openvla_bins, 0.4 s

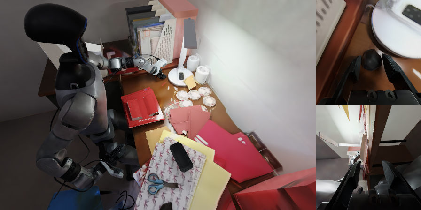R -162 205 647, 67 -54 51, -9 62 78, 47. L 34 -204 943, 54 12 84, 60 64 -48, 45. Camera 647, 0 -60 -80

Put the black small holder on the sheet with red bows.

128 128 128 128 128 128 141 129 128 81 128 145 153 0
